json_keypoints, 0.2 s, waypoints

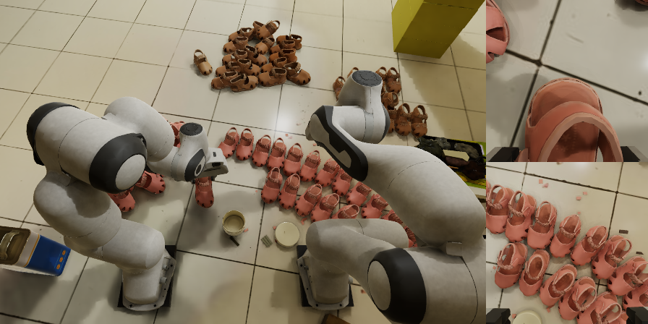R 323 -312 322, -1 -1 -100, 3 -100 1, 78. L 293 132 98, -14 -3 -99, 18 -98 0, 61. Camera -182 -6 1109, 48 -1 -88, 0 -100 1
{"right": {"points": [324.1, -311.3, 441.8, 321.8, -263.5, 321.4, 324.6, -361.4, 322.3]}, "left": {"points": [310.2, 135.5, 216.4, 300.6, 92.3, 97.7, 285.7, 172.2, 97.7]}}

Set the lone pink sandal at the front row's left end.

{"left": {"points": [307.5, 135.3, 215.9, 297.4, 94.5, 97.2, 284.3, 169.7, 97.0]}}
